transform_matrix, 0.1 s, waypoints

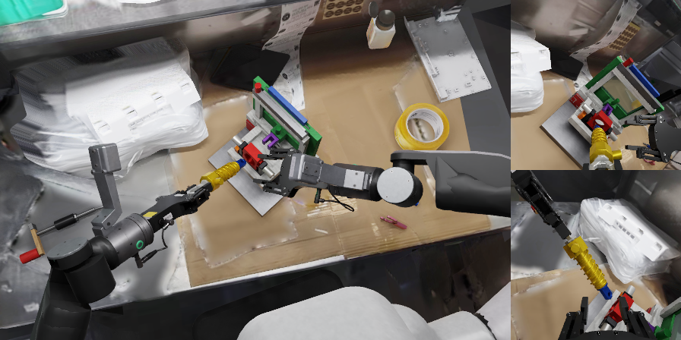R 382 -54 176, 53 72 -44, 84 -50 20, 39. L 378 75 200, 37 -75 -55, -42 -66 62, 32. Camera 108 61 1099, 29 -10 -95, -34 -94 0
right matrix: 0.076 0.842 0.533 0.382 0.483 -0.499 0.719 -0.054 0.872 0.203 -0.445 0.176; gripper: 0.039
left matrix: 0.830 -0.417 0.371 0.378 0.003 -0.661 -0.750 0.075 0.558 0.624 -0.548 0.200; gripper: 0.032

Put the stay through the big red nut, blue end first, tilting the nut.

right matrix: 0.142 0.720 0.679 0.384 0.311 -0.684 0.660 -0.050 0.940 0.117 -0.321 0.166; gripper: 0.038
left matrix: 0.826 -0.419 0.376 0.378 0.003 -0.665 -0.747 0.075 0.563 0.618 -0.548 0.202; gripper: 0.000
